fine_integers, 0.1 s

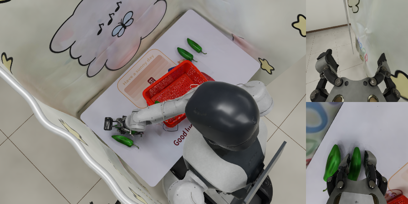R 462 162 21, 41 29 -87, 57 -82 -1, 42. L 253 440 342, 88 -39 -27, -40 -92 1, 121. Camera 133 265 1608, 16 -20 -97, -78 -62 0
46181,16187,2129,-27537,-8680,-7356,4235,25330,44045,34161,22670,-4670,17225,12060

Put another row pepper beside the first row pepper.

46188,16166,2128,-27543,-8674,-7355,4250,25330,44045,34161,22670,-4670,17225,12060
